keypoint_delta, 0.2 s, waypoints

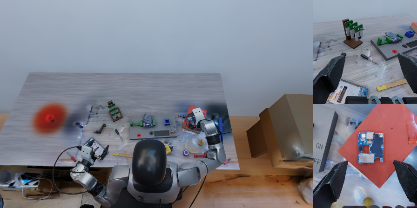R 214 973 420, -16 87 46, 95 1 31, 71. L -311 891 270, 37 26 89, 93 -4 -38, 82. Camera 1049, -2 87 50, 100 2 0

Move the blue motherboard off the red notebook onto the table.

R501496501504498506496497502
